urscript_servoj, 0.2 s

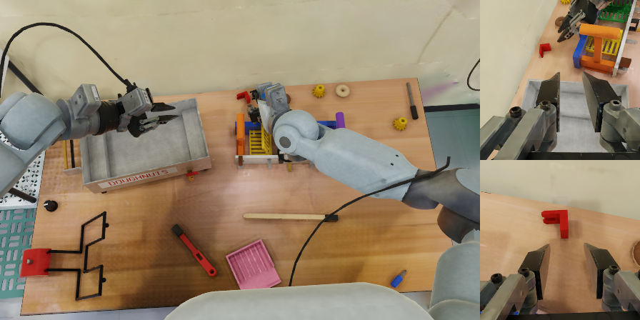R joints -9 58 -48 86 86 -26 38, 647 -49 55, 68 22 -70, 31 -95 0, 33. L joints -17 -19 61 -100 -53 14 38, 527 155 235, 37 -71 -60, -93 -33 -17, 20. Camera 101 26 965, 38 -2 -92, -6 -100 0
servoj([-0.1534, 1.0113, -0.8311, 1.5009, 1.5022, -0.4462, 0.6674]) # right
rq_move(172) # right
servoj([-0.3029, -0.3267, 1.0655, -1.7492, -0.9238, 0.2380, 0.6633]) # left
rq_move(204) # left

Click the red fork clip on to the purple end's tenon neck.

servoj([-0.1418, 1.0198, -0.8473, 1.4889, 1.5111, -0.4362, 0.6652]) # right
rq_move(169) # right
rq_move(201) # left
